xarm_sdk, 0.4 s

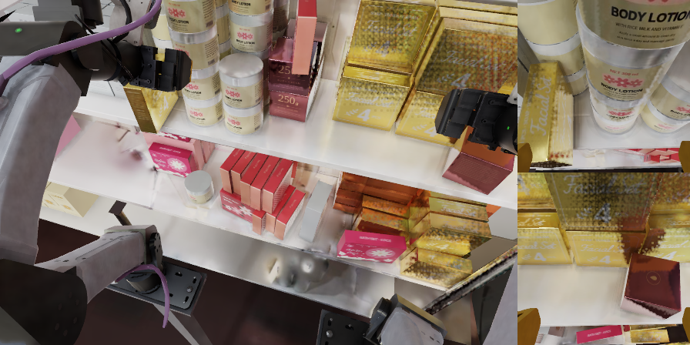R 275 -269 204, 85 -2 -53, -2 -100 1, 93. L 272 264 196, 83 0 -55, -1 -100 -1, 93. Camera -140 -46 498, 59 18 -78, 29 -96 0
right.set_servo_cartesian([274.8, -269.5, 204.1, 178.8, -58.0, -0.1])
right.set_gripper_position(850)
left.set_servo_cartesian([272.1, 264.5, 195.7, -179.3, -56.6, -1.1])
left.set_gripper_position(850)

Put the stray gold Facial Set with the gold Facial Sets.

left.set_servo_cartesian([255.7, 291.9, 180.7, -179.4, -57.3, 1.1])
left.set_gripper_position(751)
